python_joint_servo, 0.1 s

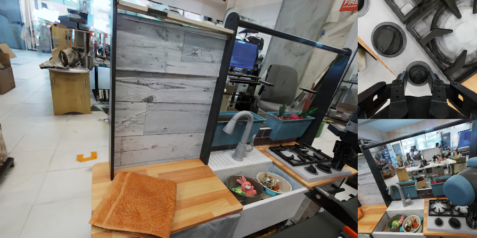R joints -229 -30 77 -137 -90 -97, 588 -464 148, 1 0 -100, 75 -66 0, 36. Camera 268 480 504, 84 -39 -37, -36 -92 15
arm.servo_j([-3.991, -0.515, 1.337, -2.398, -1.567, -1.701])
arm.gripper.move(0.036)

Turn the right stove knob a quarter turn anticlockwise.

arm.servo_j([-3.986, -0.525, 1.340, -2.381, -1.572, -1.651])
arm.gripper.move(0.052)
